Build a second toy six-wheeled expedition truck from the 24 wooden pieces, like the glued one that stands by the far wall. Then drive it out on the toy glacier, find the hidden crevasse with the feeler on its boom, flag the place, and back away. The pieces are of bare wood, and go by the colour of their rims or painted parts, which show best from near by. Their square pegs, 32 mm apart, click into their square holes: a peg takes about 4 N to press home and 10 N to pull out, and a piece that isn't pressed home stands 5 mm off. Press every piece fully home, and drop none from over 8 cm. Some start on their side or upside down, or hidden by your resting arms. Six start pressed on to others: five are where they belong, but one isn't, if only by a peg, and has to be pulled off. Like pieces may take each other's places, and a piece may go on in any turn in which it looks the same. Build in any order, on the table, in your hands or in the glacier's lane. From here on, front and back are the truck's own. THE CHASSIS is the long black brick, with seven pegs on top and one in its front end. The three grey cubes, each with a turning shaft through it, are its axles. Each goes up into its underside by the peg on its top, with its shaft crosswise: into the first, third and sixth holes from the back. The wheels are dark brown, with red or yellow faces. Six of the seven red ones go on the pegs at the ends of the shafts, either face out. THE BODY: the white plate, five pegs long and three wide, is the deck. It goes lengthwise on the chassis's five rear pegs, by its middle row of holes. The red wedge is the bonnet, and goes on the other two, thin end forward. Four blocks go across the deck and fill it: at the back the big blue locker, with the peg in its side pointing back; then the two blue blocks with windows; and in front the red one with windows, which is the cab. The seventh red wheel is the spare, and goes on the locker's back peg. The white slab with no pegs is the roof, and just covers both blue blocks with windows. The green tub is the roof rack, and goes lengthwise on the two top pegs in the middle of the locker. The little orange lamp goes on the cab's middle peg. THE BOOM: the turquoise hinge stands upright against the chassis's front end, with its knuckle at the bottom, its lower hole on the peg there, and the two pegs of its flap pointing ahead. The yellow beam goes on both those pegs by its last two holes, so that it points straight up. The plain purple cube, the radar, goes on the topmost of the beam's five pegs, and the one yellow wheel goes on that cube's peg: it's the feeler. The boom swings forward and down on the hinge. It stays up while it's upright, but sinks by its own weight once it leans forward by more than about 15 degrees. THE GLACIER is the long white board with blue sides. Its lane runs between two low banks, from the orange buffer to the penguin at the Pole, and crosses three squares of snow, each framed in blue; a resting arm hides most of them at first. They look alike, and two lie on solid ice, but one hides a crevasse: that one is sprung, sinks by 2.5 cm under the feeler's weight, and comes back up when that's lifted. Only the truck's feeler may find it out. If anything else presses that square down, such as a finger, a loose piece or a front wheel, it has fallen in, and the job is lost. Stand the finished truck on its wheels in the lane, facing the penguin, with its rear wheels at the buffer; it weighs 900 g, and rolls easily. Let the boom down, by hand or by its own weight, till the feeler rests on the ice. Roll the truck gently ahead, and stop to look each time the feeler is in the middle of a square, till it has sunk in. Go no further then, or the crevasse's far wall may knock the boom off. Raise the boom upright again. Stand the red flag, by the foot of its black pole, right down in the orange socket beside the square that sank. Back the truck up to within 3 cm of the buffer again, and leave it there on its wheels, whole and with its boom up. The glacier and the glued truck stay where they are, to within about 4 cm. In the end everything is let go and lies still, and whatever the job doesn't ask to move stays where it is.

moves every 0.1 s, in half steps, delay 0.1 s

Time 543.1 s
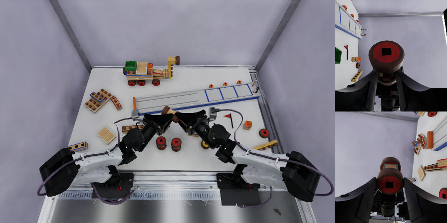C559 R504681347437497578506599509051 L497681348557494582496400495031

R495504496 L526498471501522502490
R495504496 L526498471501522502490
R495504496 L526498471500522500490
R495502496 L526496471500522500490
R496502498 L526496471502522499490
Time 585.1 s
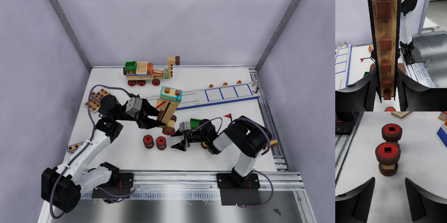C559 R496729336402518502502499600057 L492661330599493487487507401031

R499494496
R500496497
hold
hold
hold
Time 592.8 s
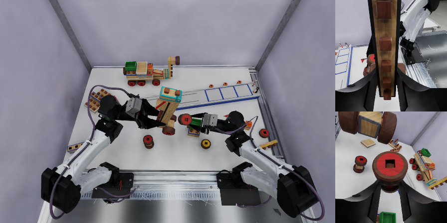C559 R512685343402497522521455587031 L492661330599493487487508401031

R500478517508506504490
R499476516508504504490
R500474513509504506490 L494498502474496499490
R499478508508502504490 L485498504452492499490
R501486504505502504490 L481506514424484494490
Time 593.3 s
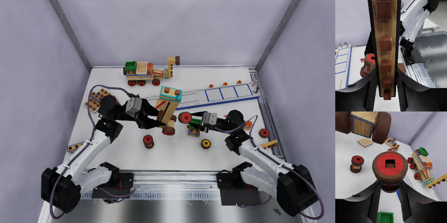C559 R512683345403496524523454586031 L492661330599493487487504401031

R500492503 L478510524408478491490
R500496500 L486520535401476484490
L495524544399474478490
L508534551403474473490
L517544557406474467490
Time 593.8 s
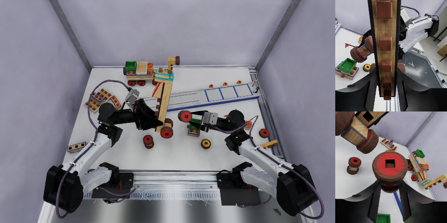C559 R512682346403494525524452584031 L489669335599488506500451413031

L532552551416476467490
L545556541427478469490
L562538514455490479490
L569516496479498488490
L550486493500500490490
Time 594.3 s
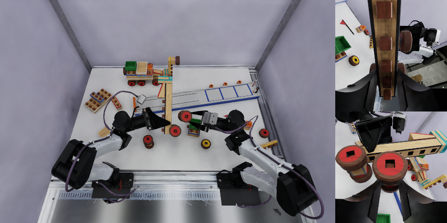C559 R512682346403494525524452584031 L497687342596491526504412453031

L526468495512500489490
L509460506514498489490
L504458509516498488490
L504460505514500489490
L505462504514500489490
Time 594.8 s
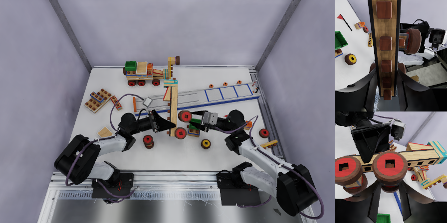C559 R512682346403494525524452584031 L501689341596492526504410456031

L504462502513500490490
L504468502511502492490
L502478503508502494490
L502490499
L502500496
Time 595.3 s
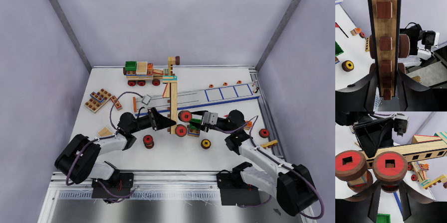C559 R512682346403494525524452584031 L502684342595485526500413451031

L501506494
L500506497
L500506497
L500506497
L499506498
L499506498
L500506500
L500506500
L500504500
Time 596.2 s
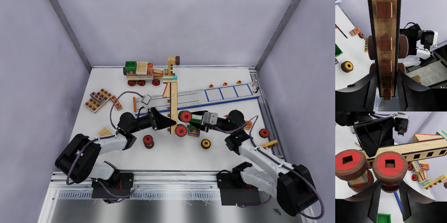C559 R512682346403494525524452585031 L502684341596485526500413450031

L500506500
L500506500
L500504500
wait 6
R494502502
R488504501
R486504498 L502502496
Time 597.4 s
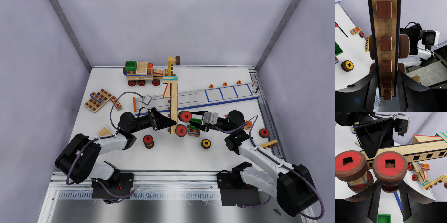C559 R512682345403494524524453585031 L502684341596486526500413451031

R488502497499498498490 L502502493498502501490
R492508503 L504498492502504499490
R495516504496500498490 L503494490
R496520505495500496490 L502488489506504498490
R496526505492500496490 L502482486509506496490
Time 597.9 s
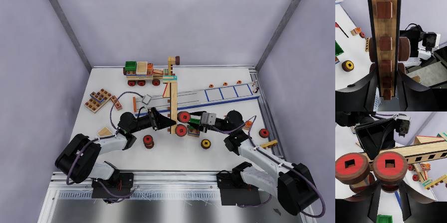C559 R511683345403495525524453585031 L502684342595486526501413451031

R498528507492502496490 L503478483511506494490
R498532507491502494490 L501474482512508493490
R496528498492498496490 L502476489511504494490
R495522486495494496490 L501480494508502494490
R494522482495492496490 L498480501508498494490
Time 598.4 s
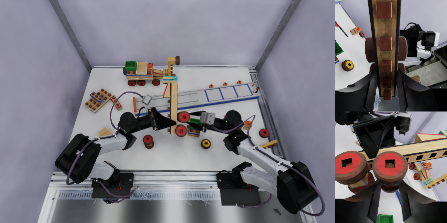C559 R510684346403496525524454586031 L502684342596486526500413451031

R495522479495490496490 L498478507508494494490
R495524479492488496490 L497476510508494494490
R495526476492488496490 L497474512510492493490
R496522481492484489490 L497476510508494494490
R495516484494480482490 L499478506508496494490
R493510488495476476490 L500480503508496494490
R493506490497474472490 L500480500508498494490
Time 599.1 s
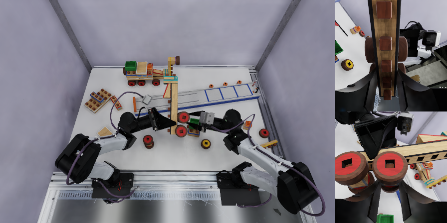C559 R510684346403499524521454586031 L502685341596487525500412452031

R492502493499472471490 L500482500506498495490
R494502495500472470490 L500484497508500497490
R492498493501472474490 L502490493506502498490
R490494490505474479490 L503494490504504499490
R490492490506476485490 L503498488503506500490
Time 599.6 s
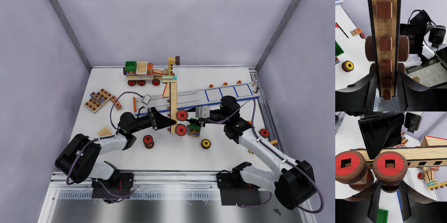C559 R509682347402515514505453588031 L502684342595486527501412452031

R492492489506478491490 L503498488503506500490
R488488487508480497490 L505502484501508502490
R486486485508482501490 L507506482501510502490
R487492482507488510490 L507506482500510503490
R487494482506494518490 L507506482500510503490
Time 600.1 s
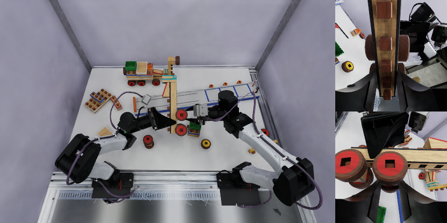C559 R509682347403521510499452588031 L502684342595486527500412452031

R487494482506494518490 L507506482500508503490
R487492482506492515490 L507506482500508503490
R486488485506490508490 L506504485501506502490
R488488487506490508490 L506504485501506502490
R488488487508490507490 L505502486501506502490
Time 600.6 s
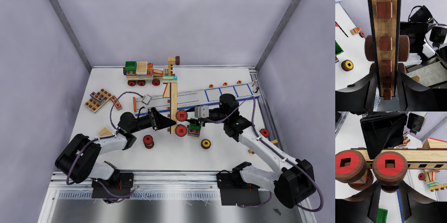C559 R509682347402517512503452588031 L502684342596486526500412452031

R489488488508490507490 L504502489501506502490
R490488490508490507490 L504502489
R491488492506492505490 L504504492
R491488492506492505490 L502504493
R498492494505494504490 L499504496
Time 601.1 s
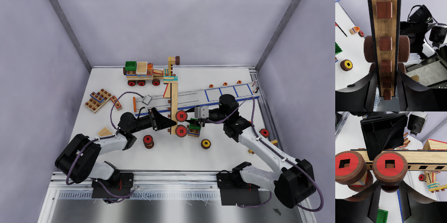C559 R508682346402516511502452588031 L502684341596486525500412452031

R502496496504496502490 L495504496500502500490
R506498498501498502490 L492504499
R512502499500500500490 L488504501
R512502499 L488504501
R510502500 L488504501
R509502498 L490504497
R509502498 L490504497
R509502498 L490504497
R509502498 L492504499
R509502498 L492504499
R508502501 L493502500
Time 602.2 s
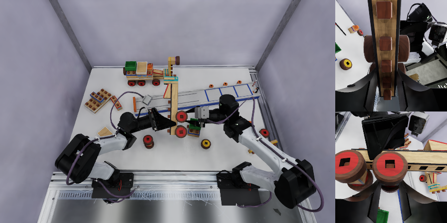C559 R508682345402516510502452588031 L502684340596486523499412452031

R507502502 L492504503
R508502504 L492504503
R508504504 L492504503
R504502502 L497504502
R498502501 L498504501500500500490
R500502503500500500516 L498504501
R500502503500500500516 L498504501
R500502503500502500515 L498504501
